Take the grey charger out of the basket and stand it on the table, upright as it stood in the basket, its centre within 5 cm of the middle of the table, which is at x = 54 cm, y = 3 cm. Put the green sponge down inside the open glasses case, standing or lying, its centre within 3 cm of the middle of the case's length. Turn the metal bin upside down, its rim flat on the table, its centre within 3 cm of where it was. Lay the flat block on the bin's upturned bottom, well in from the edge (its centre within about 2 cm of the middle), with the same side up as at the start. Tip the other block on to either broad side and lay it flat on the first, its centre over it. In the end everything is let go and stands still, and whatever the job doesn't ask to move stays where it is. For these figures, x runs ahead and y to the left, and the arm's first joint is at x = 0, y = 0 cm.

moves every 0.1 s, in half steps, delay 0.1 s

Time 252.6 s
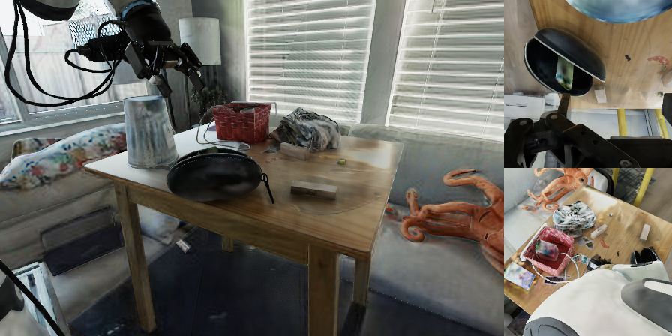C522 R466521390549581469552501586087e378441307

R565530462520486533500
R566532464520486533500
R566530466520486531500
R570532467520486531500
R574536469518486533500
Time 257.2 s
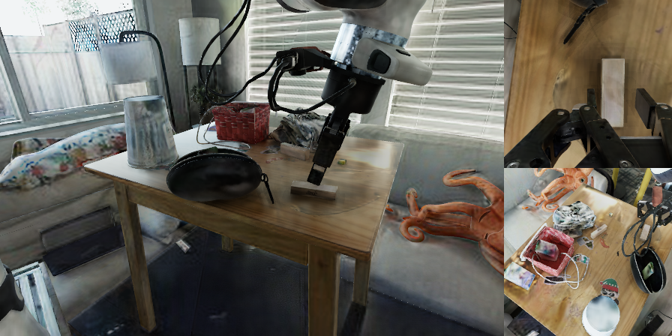C522 R521551360474596508535502594043e430442327

R496528504
R496528504
R494530504
R496526504
R496520506
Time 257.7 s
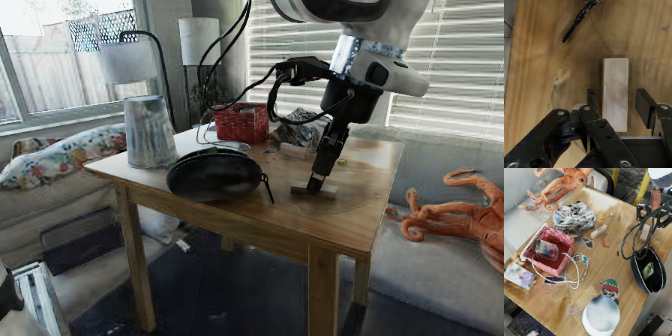C522 R520554360474596508535501594043e430442327

R496514506
R498510506
R498510506
R498510506
R494508504
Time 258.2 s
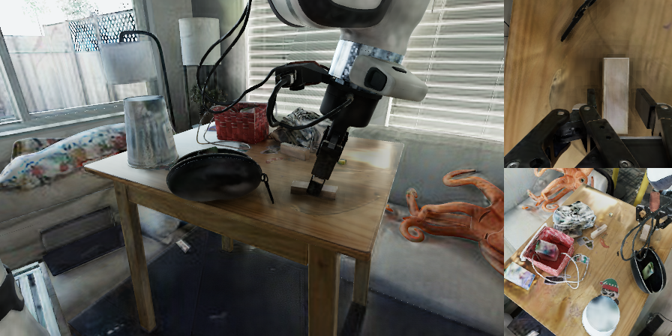C522 R521556360475596508535501594043e431443327

R494504502
R494498500
R496494500
R496492500
R496492500
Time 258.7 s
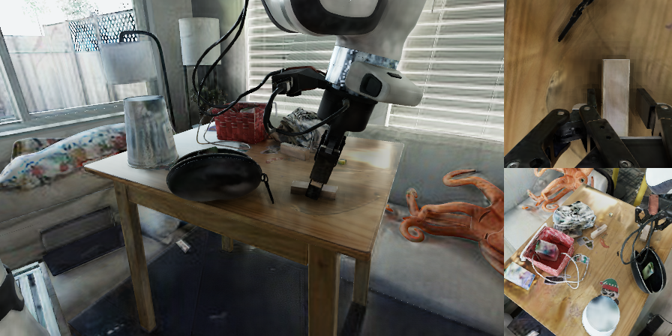C522 R520557361476597509535500594043e430442327

R498496500
hold
hold
hold
hold
R502502500500500500460
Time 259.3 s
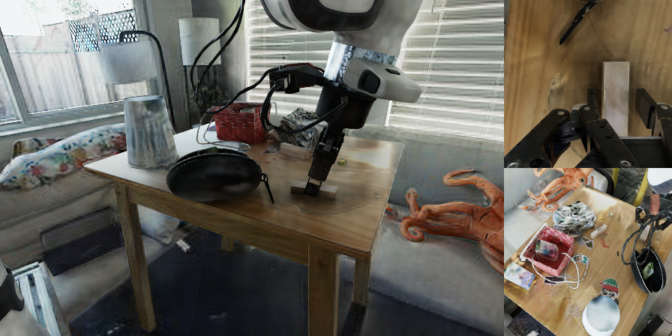C522 R520556361476597509535500594043e429442326

R502502500500500500460
R502502500500500500460
R502502500500500500469
R502502500500500500476
R502502500500500500476
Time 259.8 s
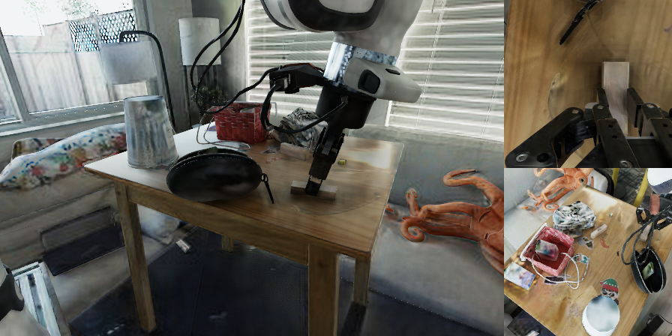C522 R520556361476597509535500594024e429442326

R502502500500500500476
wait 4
R502478500
R500454500
R488412507500496500490
R471376514498494502490
R440358526498488502490
R418356533496484502490
R406382532492482499490
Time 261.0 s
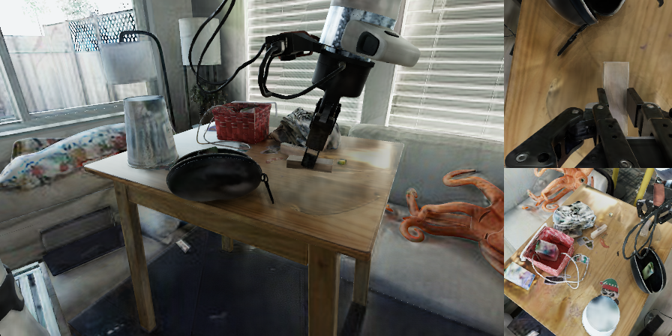C522 R517543365476596511531497595024e424440324

R406408530492484499490
R408430524490484499490
R429458507490490501490
R429466505490490501490
R423466507490488501490
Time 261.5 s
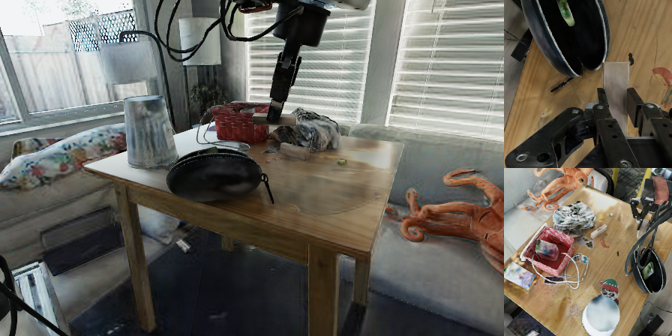C522 R503528374475596509519496598024e413437318

R413462514490486499490
R429468507492490499490
R427468509492488497490
R421468509492486497490
R413468514490484497490
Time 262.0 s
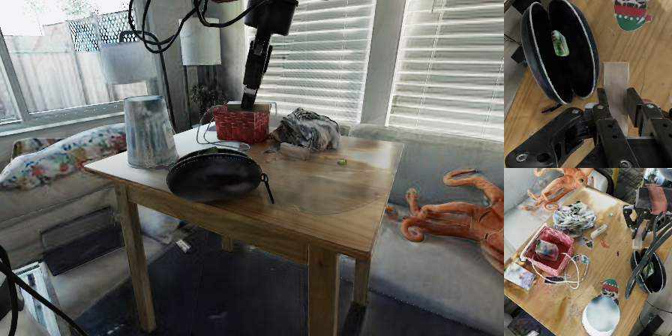C522 R491523380474596506509496599024e407437315

R429474505490488497490
R427476507490488497490
R425476507492486497490
R415476512492482497490
R431480506492488497490
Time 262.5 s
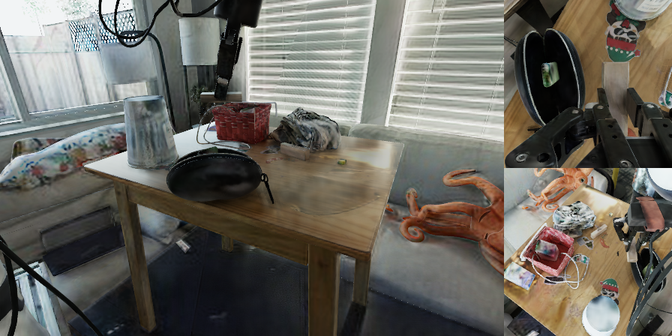C522 R479520387474596503498497600024e402437312

R427480509492486497490
R425482511492484499490
R415480518492480499490
R433484512494486500490
R429484513494484500490
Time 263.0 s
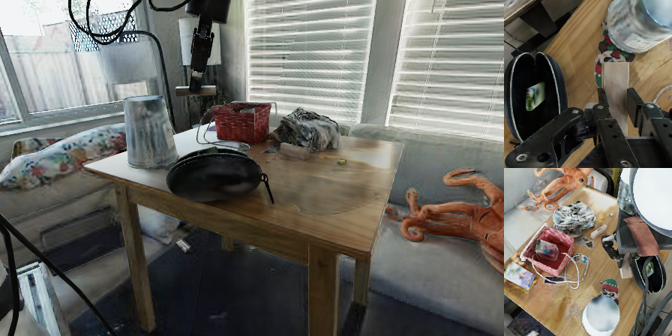C522 R466517393475597498485498599024e398437310

R425486515496482500490
R412486522496478500490
R429486513496484500490
R427488515496480502490
R427492515498478502490
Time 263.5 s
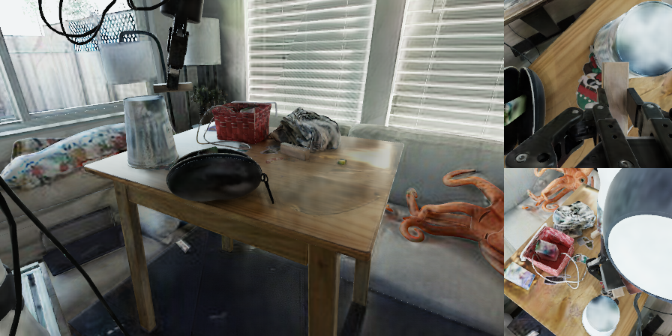C522 R453517399476597494472499596024e396437309

R425494517498476502490
R435494512498478502490
R443496506498478502490
R454498503498476502490
R460500501498476502490
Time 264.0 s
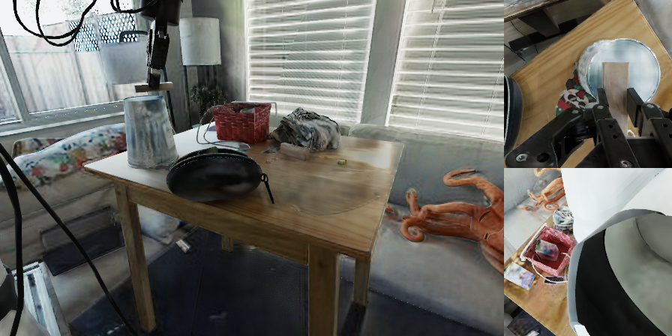C522 R442517405478597490457500590024e396437309

R464500500498478502490
R474498498498484502490
R482502495498490502490
R490508493498492502490
R495512492498494502490
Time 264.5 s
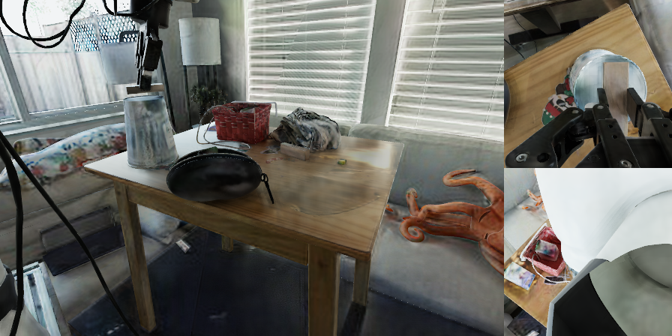C522 R437518406478597488449499586024e396437309

R496516494498494500490
R496516496498494500490
R498512498
R500508500
R502502500
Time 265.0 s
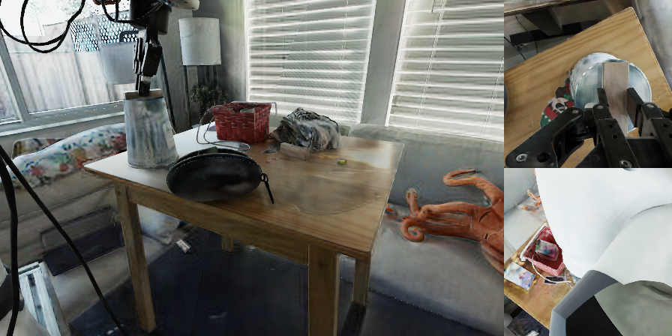C522 R436521405478597486447500585024e396437310

hold
hold
R502500500500498498540
R502500500500500498540
R502500498498500498540
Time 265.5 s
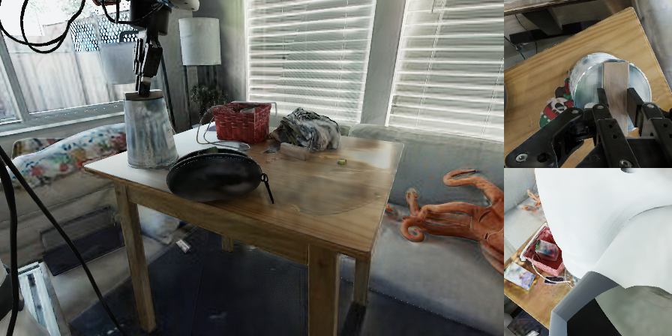C522 R436521405478597487446499584029e396437310

R502500498498500498540
R502500496498500498540
R502500496498500498536
R502500496498500498527
R502500496498500498518
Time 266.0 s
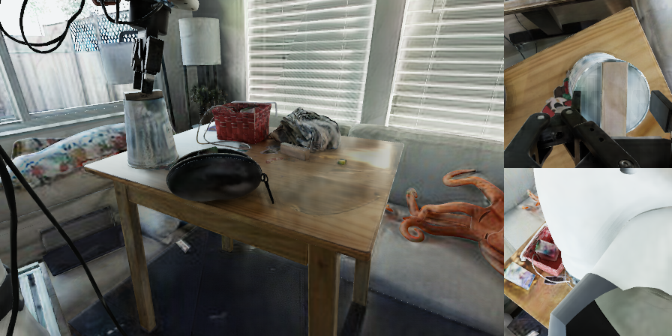C522 R436521405478597487446499584073e396437310

R502500498498500500510
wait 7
R502478500502500498500
R504458502502500496500
R532456504511496483500
R558462502518494471500
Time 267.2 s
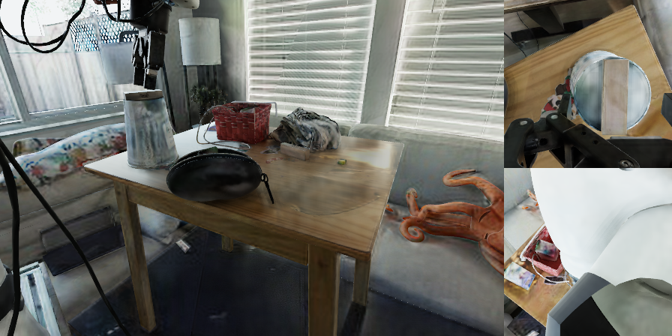C522 R437519406480597486445500584087e396437309

R580480499522494467500
R592498498526492468500
R599516492524492471500
R575520487519492479500
R575524487517492481500
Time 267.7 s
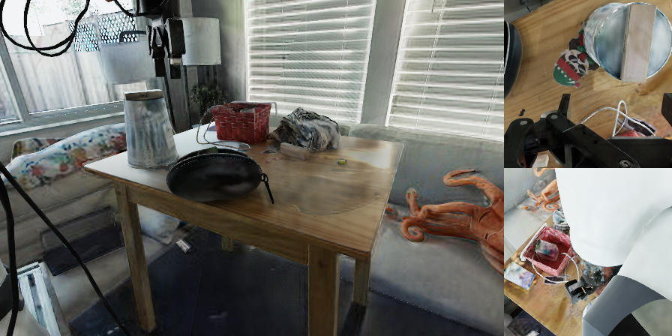C522 R453517408499600498443502582087e393438306

R579524489517492479500
R591526490520492477500
R573522487515492483500
R575524487515492483500
R581524489515492481500
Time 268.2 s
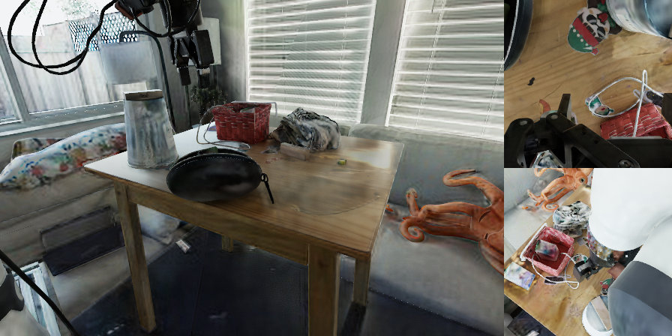C522 R466521407509599505441501581087e393438305

R591528490517492479500
R575524489513492483500
R577530491513492485500
R583532493513492483500
R594536496515492483500
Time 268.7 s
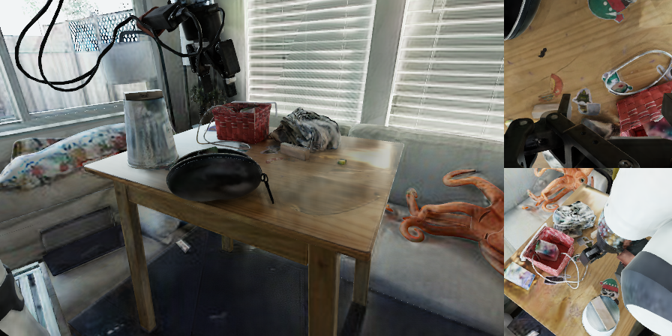C522 R480525407519597514439501579087e394438306

R579532493511494485500
R581534493511494485500
R582534495513494485500
R593538494513494483500
R577532491511494485500
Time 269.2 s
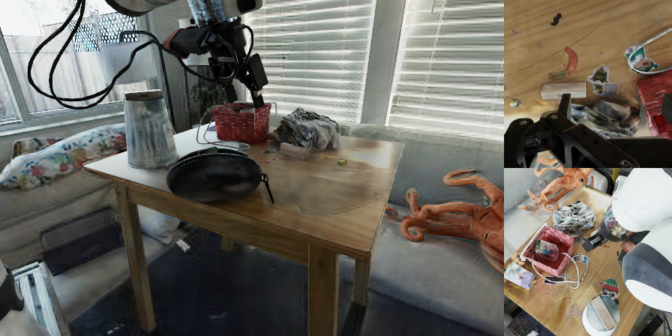C522 R494531407527594522437500578087e399437310

R579538491511494485500
R575538493511494485500
R575536493509494487500
R567534492509496489500
R555526494509496491500
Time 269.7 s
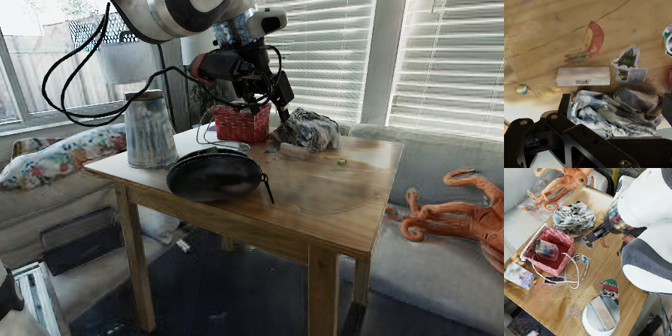C522 R507538407533590528435501576087e406437315

R542522497509498493500
R534518498506498494500
R528516498506498494500
R526514498506498496500
R524512498506498496500
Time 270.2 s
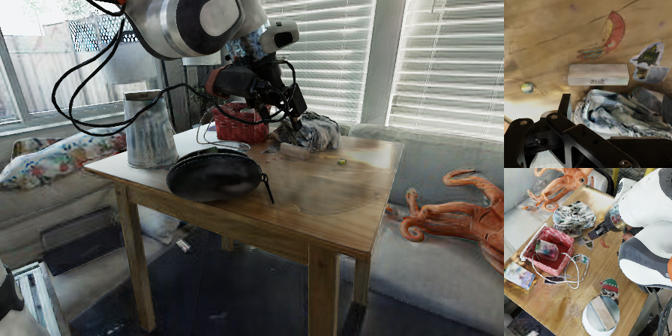C522 R513542407536588530434501575087e410437319

R522512497506498496500
R522512499506498496500
R520510501506498496500
R516506501506500496500
R512500501
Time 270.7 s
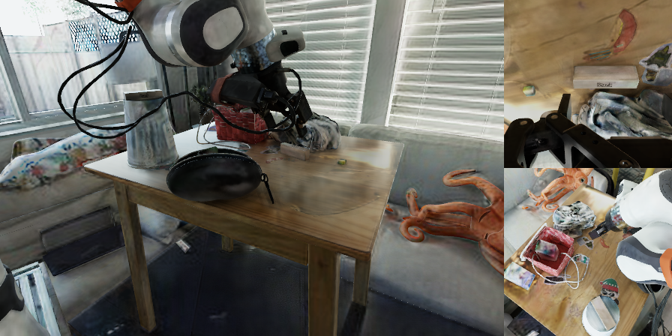C522 R515545406537588531434501575087e413437322

R510496499
R508494499
R508494499
R506496498
R504500498
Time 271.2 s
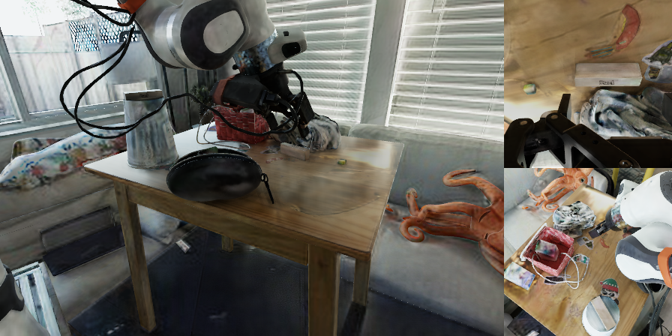C522 R517545407538587532434500575087e413438322

hold
hold
R496502498
hold
hold
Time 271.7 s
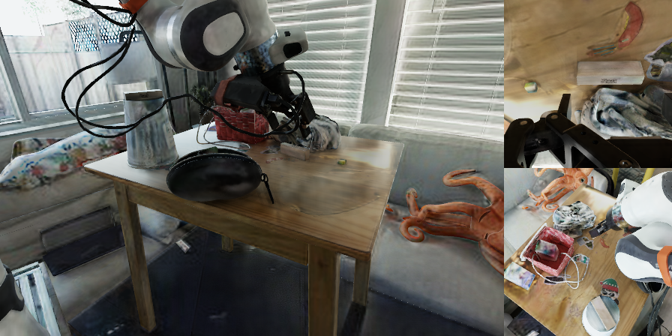C522 R517545407538586533434500575087e414438322

hold
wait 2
R504512502500498500500
R508528505
R512540507
R513546509
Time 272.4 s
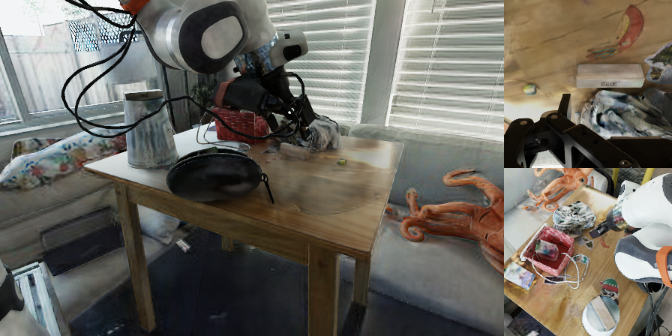C522 R517547406538586534433500575087e414438323

R515544511
R513534511
R513526511
R513520511
R515518511
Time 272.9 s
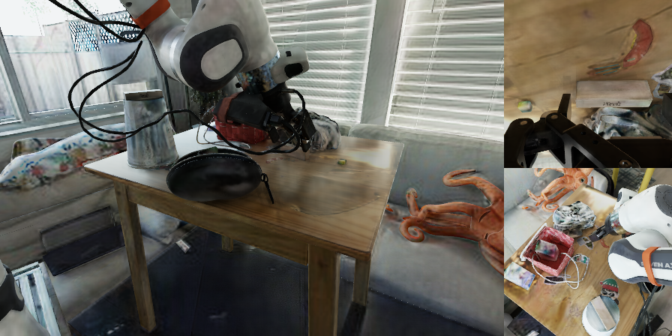C522 R518554407537586534433500575087e418439328

R515520513
R515520513
R515516515
R515510515
R513504515
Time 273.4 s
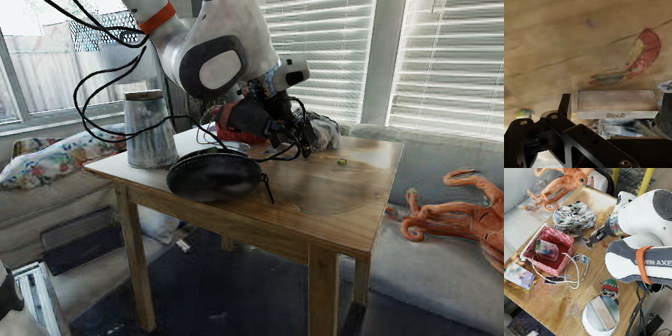C522 R518557407537586533433500575087e419439330

R513502515
R511500515
R511500515
R509502513
R505502510
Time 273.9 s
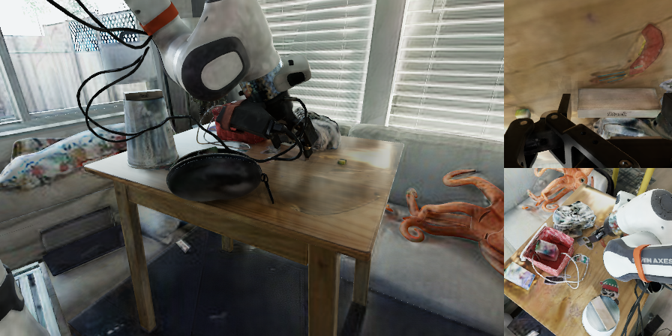C522 R519557408538586534433500575087e420440331

R504502504
hold
hold
R498498496
R498498496
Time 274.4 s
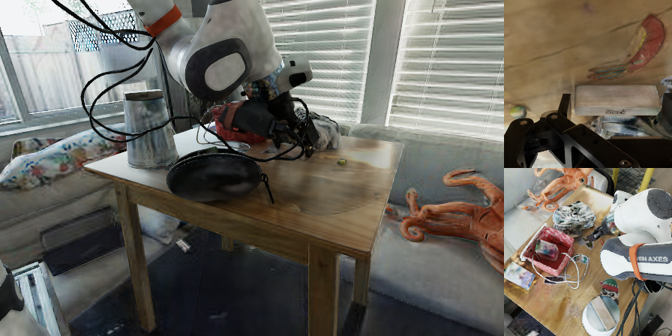C522 R520557409538586533433500575087e421440332

R498498496
R498498496
R498498496
R498498496
R498498496
R496498498
R496498500
R496498500
R496498500
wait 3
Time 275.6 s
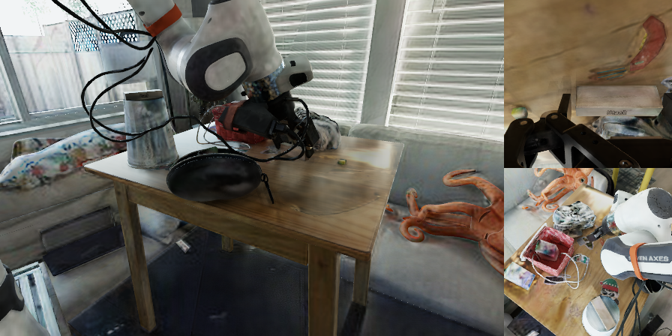C522 R520557409538586533433500575087e421440332

hold
hold
hold
hold
R498502498500498500460
R498502498500498500460
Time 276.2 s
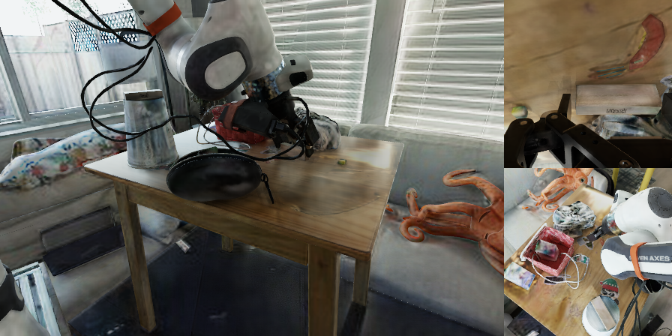C522 R520557409538586533433500575085e420440332

R498502498500498500460
R498502498498498500460
R498502498498500500460
R498502498500500500460
hold
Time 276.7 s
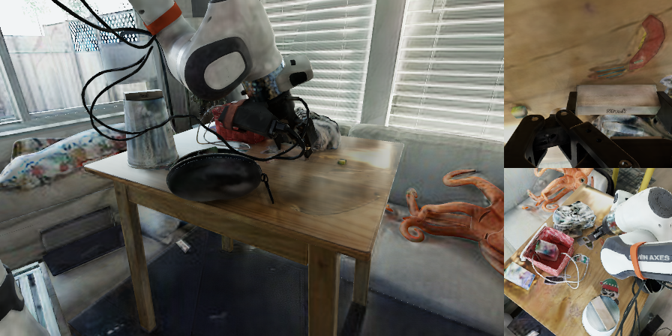C522 R520557409537586534433500574075e420440331

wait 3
R491488491496500502490
R483474485494500506490
R471462484485504517490
R463450486478508527490
R450432491474510532490
R448420497470512534490
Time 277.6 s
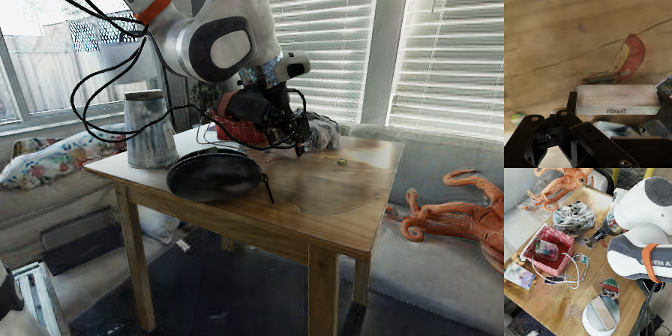C522 R512554405525594524432500573075e416438326

R434412502468512534490
R423410507468512534490
R411408510466512534490
R403408512466512534490
R397408513464512534490
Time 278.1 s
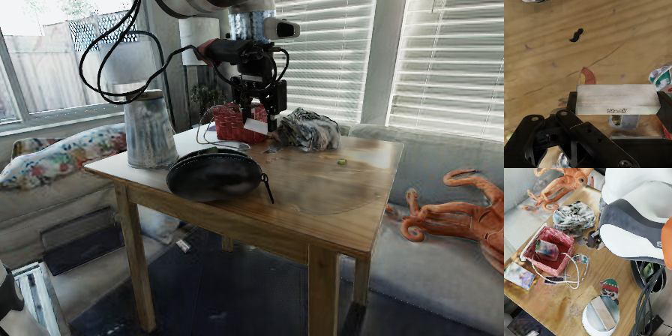C522 R496540403503600505434498575075e411437322

R393410515466512534490
R389412519466512536490
R384416523467514538490
R398428527470514534490
R414442530474514530490
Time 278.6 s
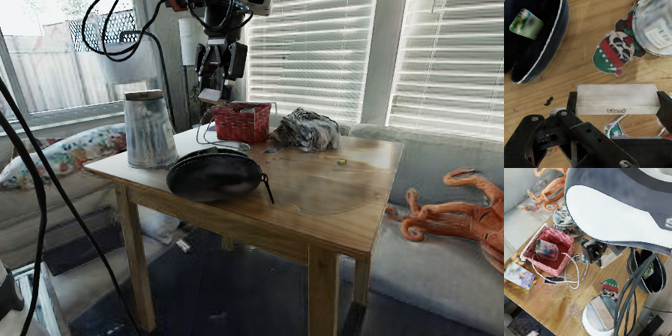C522 R472523401478596483436499577075e410437323

R428456533474512528490
R430462531474512528490
R428464533474512528490
R438470534476512525490
R434474534474512528490
